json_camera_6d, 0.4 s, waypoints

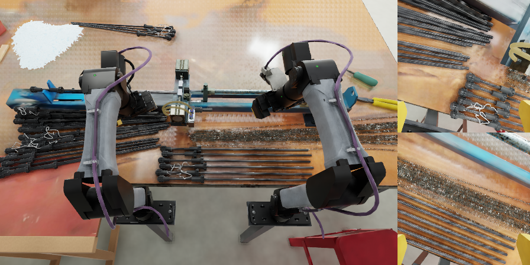R 233 -84 760, -12 19 97, 91 -37 18, 93. L -201 -58 752, 3 21 98, 91 -41 6, 93. Camera 854, 0 -50 -87
{"right": {"position": [0.233, -0.084, 0.760], "rotation": [-0.393, -0.910, 0.131, 0.912, -0.367, 0.184], "gripper": 0.093}, "left": {"position": [-0.201, -0.058, 0.752], "rotation": [-0.417, -0.885, 0.209, 0.908, -0.414, 0.059], "gripper": 0.093}}

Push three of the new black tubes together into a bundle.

{"right": {"position": [0.192, -0.063, 0.784], "rotation": [-0.591, -0.794, 0.145, 0.796, -0.544, 0.265], "gripper": 0.093}, "left": {"position": [-0.195, -0.032, 0.763], "rotation": [-0.623, -0.757, 0.197, 0.782, -0.601, 0.161], "gripper": 0.093}}
